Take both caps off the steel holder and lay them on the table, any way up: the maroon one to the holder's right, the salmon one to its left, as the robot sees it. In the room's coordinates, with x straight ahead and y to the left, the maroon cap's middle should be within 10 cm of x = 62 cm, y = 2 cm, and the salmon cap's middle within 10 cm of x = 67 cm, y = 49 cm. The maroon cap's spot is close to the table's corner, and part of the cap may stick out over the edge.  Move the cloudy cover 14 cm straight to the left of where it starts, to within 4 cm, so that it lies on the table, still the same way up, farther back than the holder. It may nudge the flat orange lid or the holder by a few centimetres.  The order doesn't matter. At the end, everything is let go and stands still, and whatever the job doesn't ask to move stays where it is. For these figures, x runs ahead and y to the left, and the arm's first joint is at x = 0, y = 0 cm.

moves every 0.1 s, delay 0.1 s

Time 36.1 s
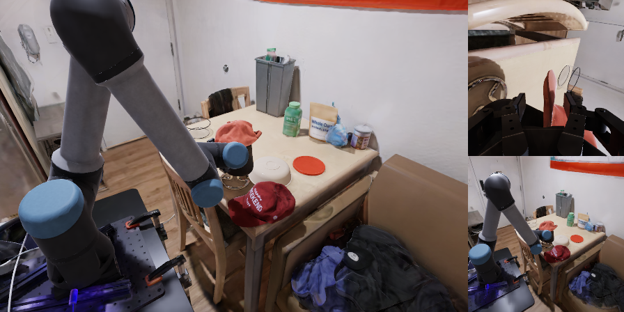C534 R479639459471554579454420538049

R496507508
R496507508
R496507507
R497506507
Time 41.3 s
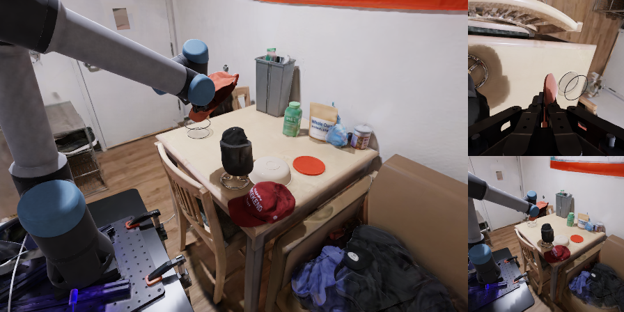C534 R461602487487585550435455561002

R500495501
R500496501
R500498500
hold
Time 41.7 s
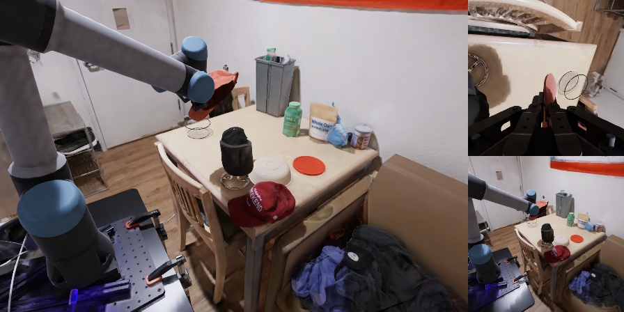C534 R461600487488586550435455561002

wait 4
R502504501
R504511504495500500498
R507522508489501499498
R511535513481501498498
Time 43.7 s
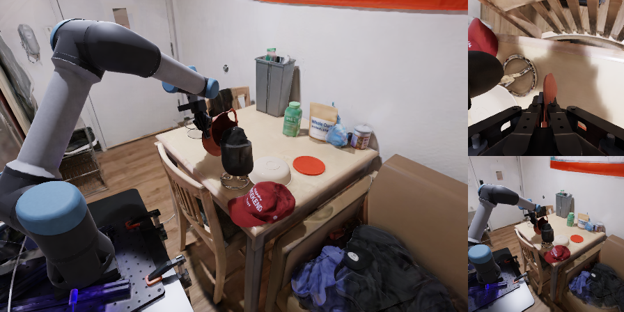C534 R467650511537583459435555552002

R480541543477483472498
R480533537482485477498
R484525528487488483498
R488517518492492489498
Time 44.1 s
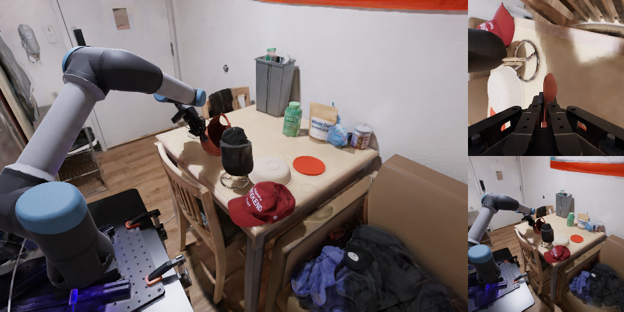C534 R463657520558567453442574534002

R492511511495495493498
R495507505497497496498
R497505503
R498504501
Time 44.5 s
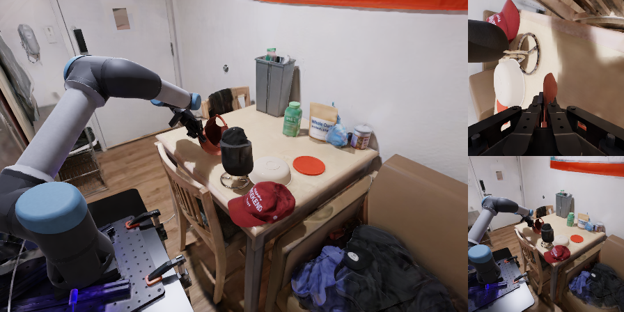C534 R462659522562563453444577530002

R499504501
R499503500
R499502500
hold
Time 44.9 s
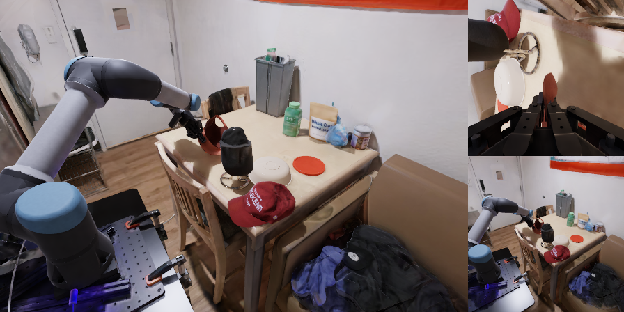C534 R462659522562562453445578529002

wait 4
R501501500
R501502500
R501503500
R501504500
R501504500
R501505500
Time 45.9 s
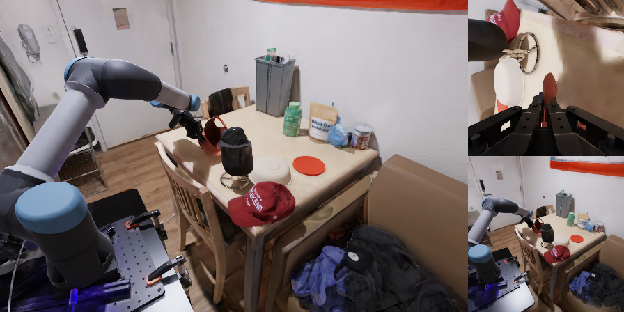C534 R462660522563562453445578529002

R501505500
R501505500
R501505500
R501505500
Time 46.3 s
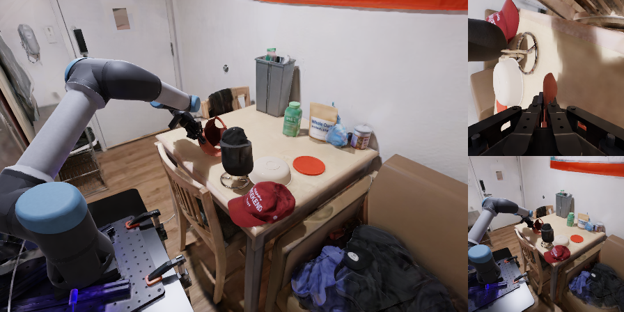C534 R462661522563562453445578529002

R501505500
R500500500
hold
R500499499
hold
R500499499500500500540
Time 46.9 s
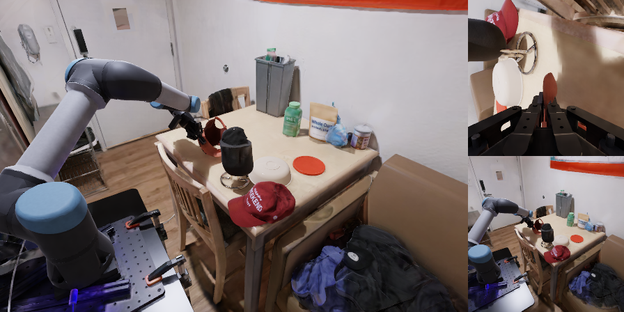C534 R462661522563562453445578529002

R500499499500500500540
R500499499500500500540
R500499499500500500540
R500499500500500500540
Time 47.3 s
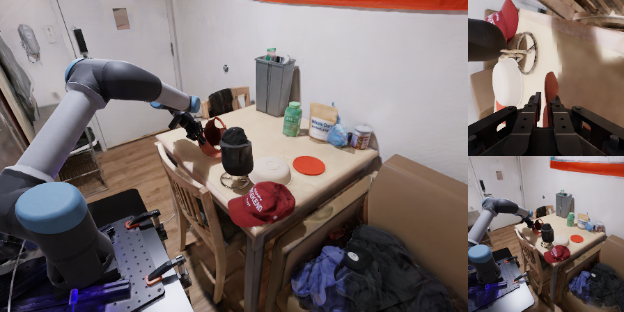C534 R462662522563562453445578529025

R500499500500500500530
R500498500500500500515
R500498500500500500513
R500499500500500500508
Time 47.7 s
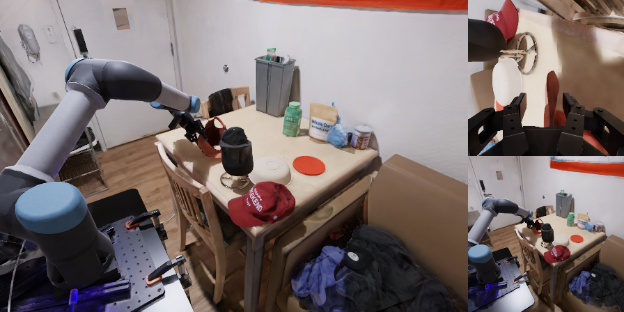C534 R462662522563562452445578529054

hold
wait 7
R493490506
R485481511
R480471516
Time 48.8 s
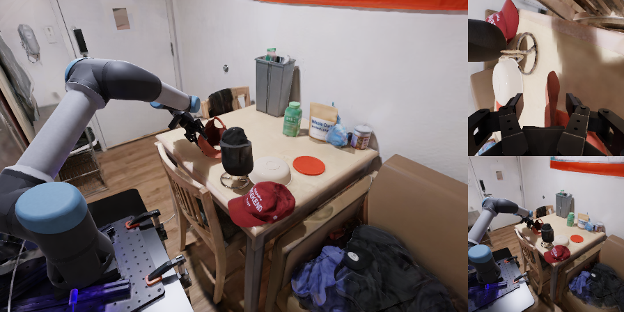C534 R460660523563562452445578529055

R477463518501500501500
R479453517505500506511
R482445514509501511511
R486438511513501516520
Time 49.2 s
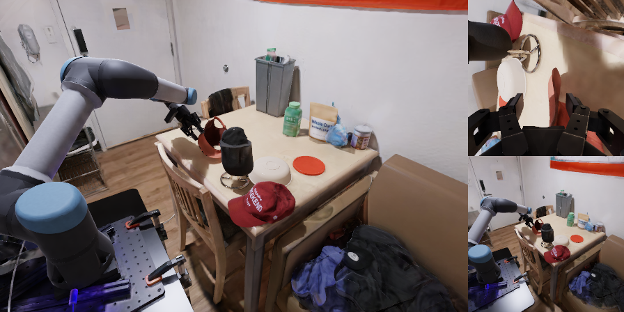C534 R456651526561564453443576530055

R489434508515501519520
R492432506517501521524
R494431505517501521519
R496447504513501516513
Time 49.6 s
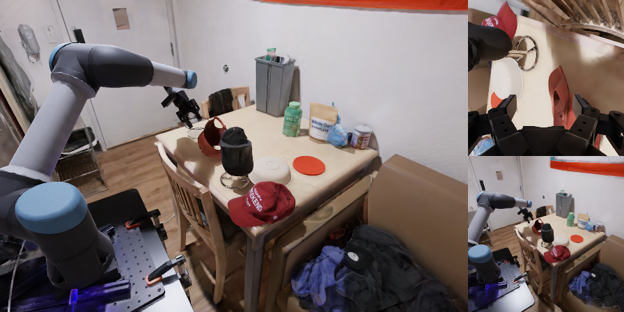C534 R453633528547580463431560541078

R498464503509500511510
R499479502506500506500
R500490501503500503500
R501496500
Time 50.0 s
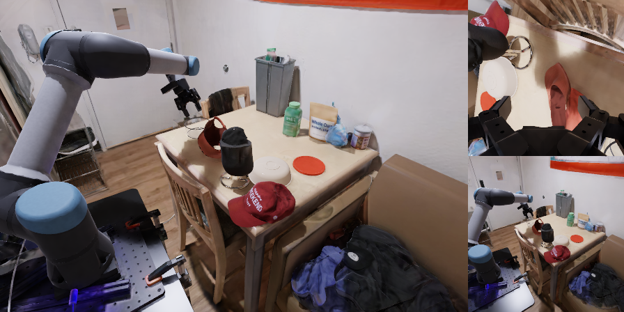C534 R452626529542585468427552544084

hold
hold
hold
hold
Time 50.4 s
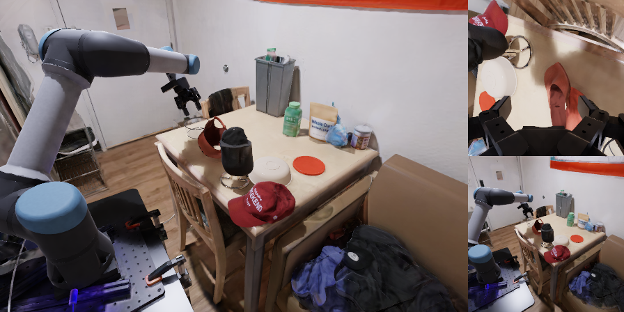C534 R453626529541586468427552545084

hold
hold
hold
hold
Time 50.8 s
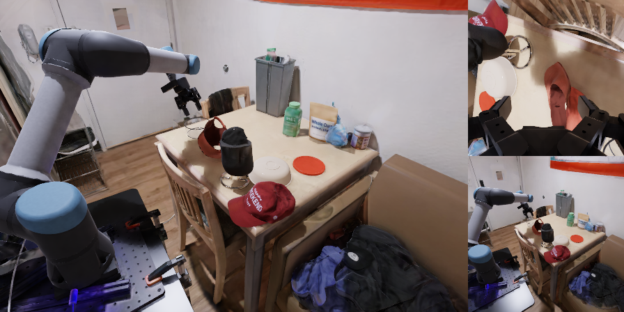C534 R453626529541586468427551545084

hold
hold
hold
hold
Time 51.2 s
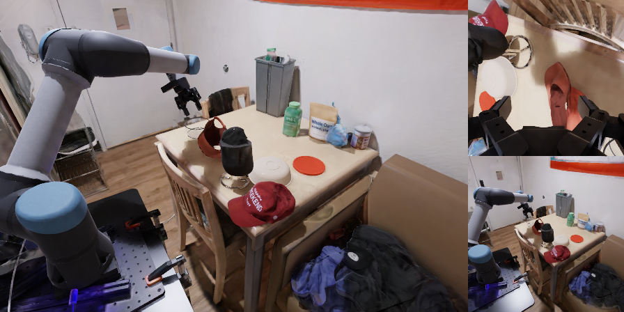C534 R453626529541586468427552545084

hold
hold
hold
hold
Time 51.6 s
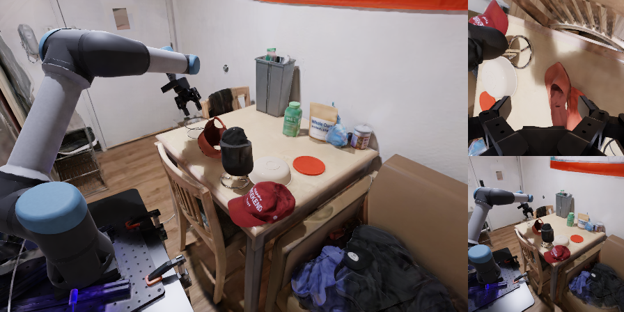C534 R453626528541585468427552545084

done
